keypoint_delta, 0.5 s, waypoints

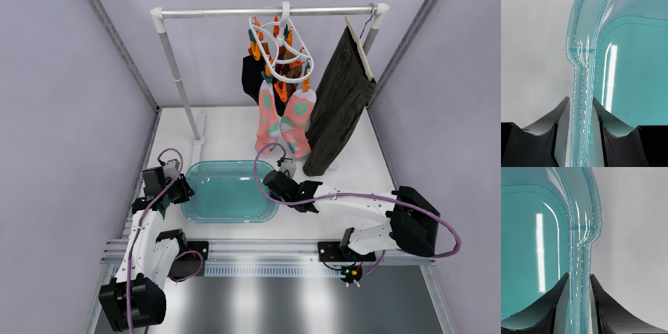R 60 780 333, -23 73 64, 96 28 2, 16. L -267 781 332, 20 75 63, 95 -30 5, 19. Camera 865, -3 87 49, 100 3 0

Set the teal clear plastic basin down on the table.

R370506497516508497485500496 L369506497495503496529493500
